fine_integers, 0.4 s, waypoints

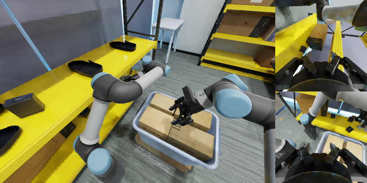R 328 -9 13, -26 53 -80, 92 39 -4, 76. L 492 431 -101, -78 57 -26, -29 4 96, 77. Camera -18 5 487, 62 34 -71, 49 -87 1
32819,-916,1254,-14260,-21250,-4231,7638,49182,43122,-10094,11265,-18631,-15326,7665

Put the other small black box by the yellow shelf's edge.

33678,-4485,664,-14881,-21358,-4656,7619,60576,46701,-24207,9358,-18906,-15840,7680
